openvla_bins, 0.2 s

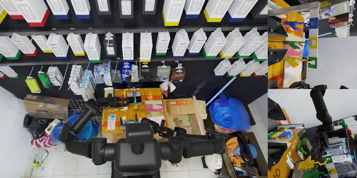R 52 273 1179, -92 -29 28, 40 -63 67, 63. L -48 117 1239, 96 4 28, 11 87 -48, 30. Camera 1275, 0 -48 -88

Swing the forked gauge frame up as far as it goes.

136 122 129 113 126 129 146 128 128 128 128 128 128 68
